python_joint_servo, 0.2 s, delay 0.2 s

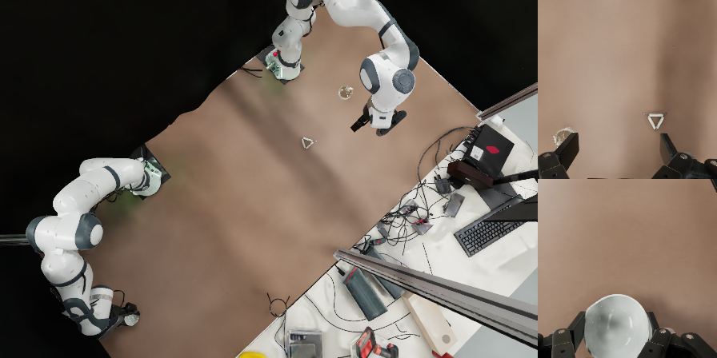R joints -42 37 -4 -109 76 152 -115, 511 -993 32, 58 1 -81, 2 -100 0, 67. L joints 7 4 -22 -93 4 95 -16, 558 398 405, -4 4 -100, 0 -100 -4, 87. Camera 622 -183 1445, -13 12 -98, 66 75 0
right.servo_j([-0.733, 0.642, -0.071, -1.901, 1.326, 2.655, -2.006])
right.gripper.move(0.067)
left.servo_j([0.118, 0.078, -0.392, -1.628, 0.064, 1.657, -0.274])
left.gripper.move(0.087)

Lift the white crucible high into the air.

right.servo_j([-0.674, 0.430, -0.096, -2.072, 1.204, 2.624, -1.908])
right.gripper.move(0.027)
